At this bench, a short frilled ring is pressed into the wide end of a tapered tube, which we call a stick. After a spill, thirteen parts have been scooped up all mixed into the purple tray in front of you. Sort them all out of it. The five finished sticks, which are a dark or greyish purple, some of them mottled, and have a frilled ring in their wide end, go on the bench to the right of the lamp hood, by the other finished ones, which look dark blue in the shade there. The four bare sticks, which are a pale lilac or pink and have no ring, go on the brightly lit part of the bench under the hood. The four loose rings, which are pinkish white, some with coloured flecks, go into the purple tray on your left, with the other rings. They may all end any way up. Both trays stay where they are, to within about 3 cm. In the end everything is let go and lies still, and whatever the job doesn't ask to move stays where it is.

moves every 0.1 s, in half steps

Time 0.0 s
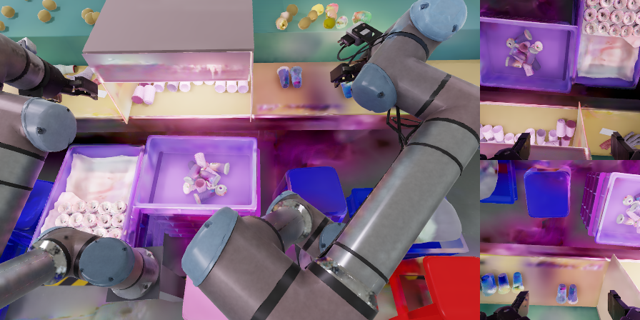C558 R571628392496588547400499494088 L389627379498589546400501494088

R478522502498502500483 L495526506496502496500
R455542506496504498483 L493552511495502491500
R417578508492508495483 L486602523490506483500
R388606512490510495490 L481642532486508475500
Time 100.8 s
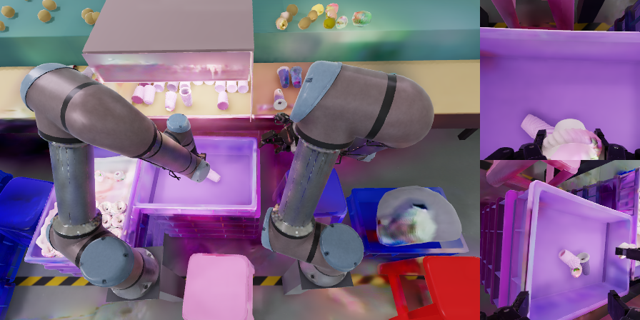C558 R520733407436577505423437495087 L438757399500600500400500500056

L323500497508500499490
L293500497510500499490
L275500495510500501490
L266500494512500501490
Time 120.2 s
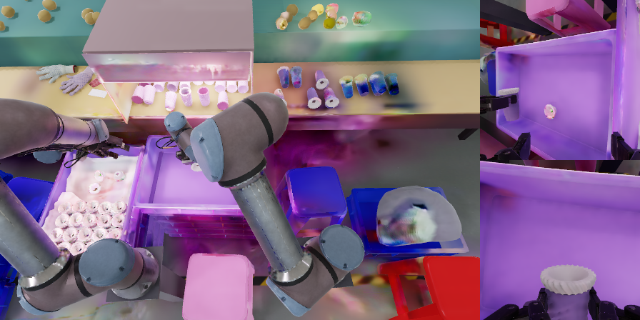C558 R445757406509599506401509491047 L373733403562578508422563500088

R621442493
R658422489
R682410485498504504490
R700402485
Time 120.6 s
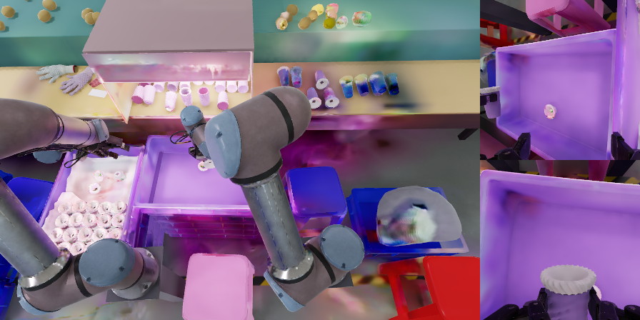C558 R460749405508600505401509491047 L373733403562578508422563500088

R708398484
R714396488498502504490
R716396492
R717396498498504504490
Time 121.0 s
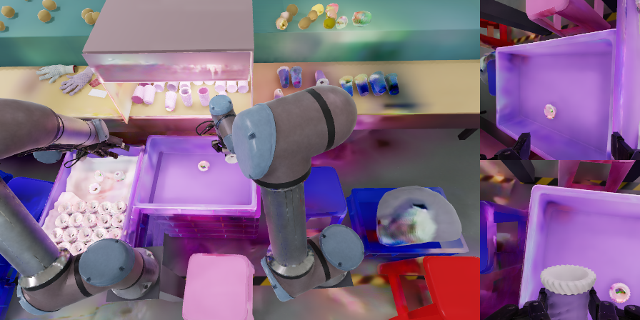C558 R488735404507600504401507492047 L373733403562578508422563500088

R717398504
R715398518498504504490
R714400528498504504490
R710402548497504506490
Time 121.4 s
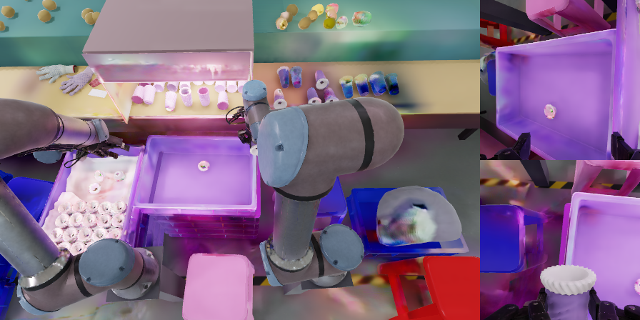C558 R514722407505600504400505494047 L373733403562578508422563500088

R707404564495504506490
R692412592495504506490
R680416619498504504490
R646434630
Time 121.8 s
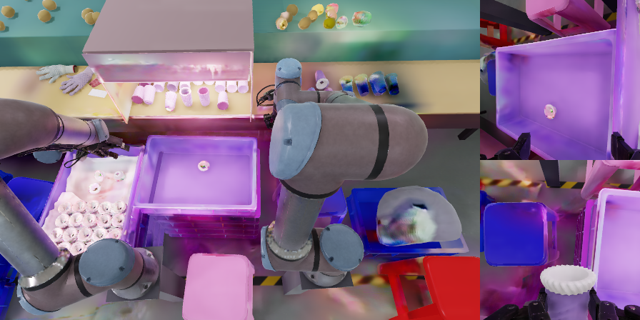C558 R535712415503600502400503495047 L373733403562578508422563500088

R618450636498502504490
R585468623
R558480608
R545490615
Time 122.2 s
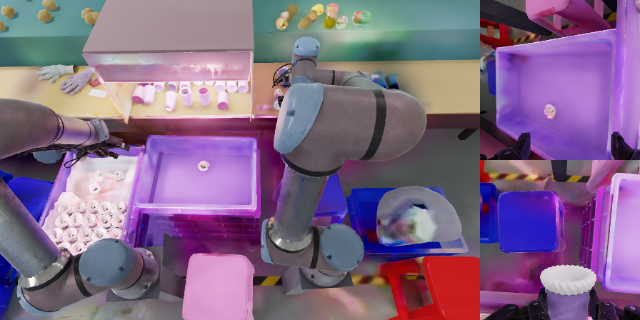C558 R548706432502600502400502496047 L373733403562578508422563500088

R538496626
R538504646498502502490
R541510661
R541526661498504504490
